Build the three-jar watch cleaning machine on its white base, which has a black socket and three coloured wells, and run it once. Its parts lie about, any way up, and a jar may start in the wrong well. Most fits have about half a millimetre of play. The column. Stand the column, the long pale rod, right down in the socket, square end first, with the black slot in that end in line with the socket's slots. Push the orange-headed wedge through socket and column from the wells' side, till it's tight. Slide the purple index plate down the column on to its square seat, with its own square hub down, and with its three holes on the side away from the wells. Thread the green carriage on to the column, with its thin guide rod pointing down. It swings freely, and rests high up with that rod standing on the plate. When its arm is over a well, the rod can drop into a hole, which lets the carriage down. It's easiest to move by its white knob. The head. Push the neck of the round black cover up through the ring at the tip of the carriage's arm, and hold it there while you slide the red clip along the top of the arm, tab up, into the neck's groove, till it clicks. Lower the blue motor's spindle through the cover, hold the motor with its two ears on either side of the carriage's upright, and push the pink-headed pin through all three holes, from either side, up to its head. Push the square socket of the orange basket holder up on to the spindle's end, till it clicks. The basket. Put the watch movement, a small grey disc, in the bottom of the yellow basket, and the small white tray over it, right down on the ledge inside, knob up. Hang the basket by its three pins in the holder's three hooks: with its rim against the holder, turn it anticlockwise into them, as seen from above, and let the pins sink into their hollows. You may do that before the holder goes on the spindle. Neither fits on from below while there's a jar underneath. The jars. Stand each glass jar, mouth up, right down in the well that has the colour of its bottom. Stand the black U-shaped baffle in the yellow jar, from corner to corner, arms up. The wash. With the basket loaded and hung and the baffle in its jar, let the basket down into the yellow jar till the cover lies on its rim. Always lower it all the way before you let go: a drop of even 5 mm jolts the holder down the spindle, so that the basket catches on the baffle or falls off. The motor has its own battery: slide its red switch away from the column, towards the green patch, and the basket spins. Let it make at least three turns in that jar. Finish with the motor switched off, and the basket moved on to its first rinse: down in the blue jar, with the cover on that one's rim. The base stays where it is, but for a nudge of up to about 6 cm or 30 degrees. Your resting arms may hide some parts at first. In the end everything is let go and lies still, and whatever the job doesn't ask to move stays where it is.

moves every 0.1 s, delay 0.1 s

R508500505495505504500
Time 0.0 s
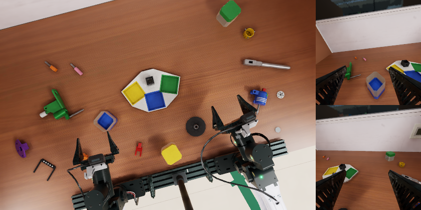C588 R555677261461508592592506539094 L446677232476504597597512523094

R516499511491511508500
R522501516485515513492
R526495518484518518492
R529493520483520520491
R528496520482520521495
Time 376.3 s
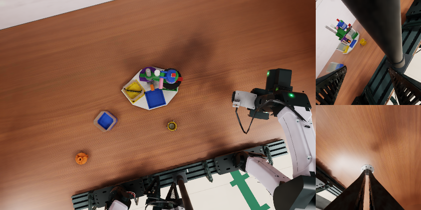C588 R585708257501600502516498599007 L507702188521544587567559454094

R429494478501486503500
R427492482501487503500
R425491485500487503500
R424490485500487504500
R423489486501487505500
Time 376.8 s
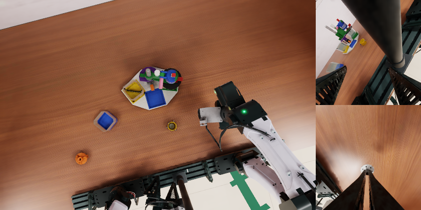C588 R556707248502600502485498599007 L507702188521544587567559454094

R423489483501487505500
R423489480500487505500
R424490479500487504500
R426490478499486504500
R437495482499489504500
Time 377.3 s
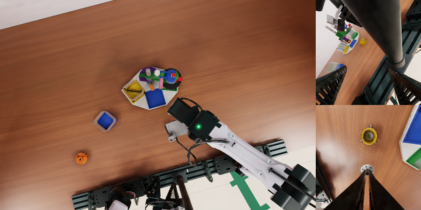C588 R527706240501600502459498591007 L507702188521544587567559454094

R448501487499491505500
R473511491499496502500
R490517494499498500500
R498511495
R501507493
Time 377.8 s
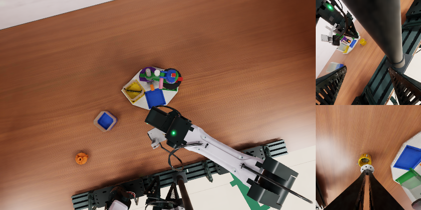C588 R514710237500600502450498587007 L507702188521544587567559454094

R499502494
R497501495
R497501495
R497501495
R497501495
R497501495
R498501495
R499501496
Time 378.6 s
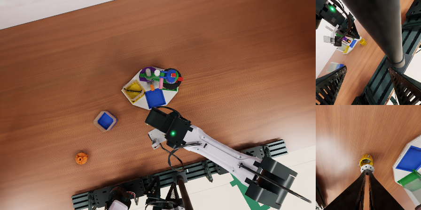C588 R515711236501600502450499586007 L507702188521544587567559454094

R499500498
hold
hold
R499503499
R499506498498500501500
R499508498
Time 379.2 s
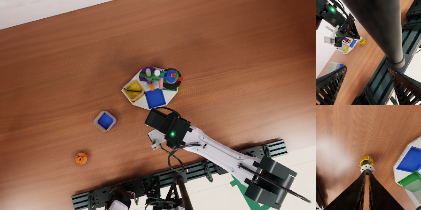C588 R514712236500600502450498587007 L507702188521544587567559454094

R500509497498500501500
R500506498
R501503498
hold
hold
